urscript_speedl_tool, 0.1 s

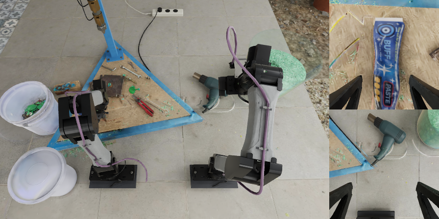R 263 605 412, 0 89 46, 100 -1 2, 90. L -374 882 439, -49 87 10, 22 1 98, 66. Camera 904, 0 89 46, 100 0 0

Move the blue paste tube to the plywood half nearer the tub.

speedl(in_tool([0.000, 0.000, 0.000, 0.00, 0.00, 0.00]), a=5) # right
rq_move(0) # right
speedl(in_tool([-0.001, 0.004, 0.015, 0.00, 0.00, 0.00]), a=5) # left
rq_move(66) # left
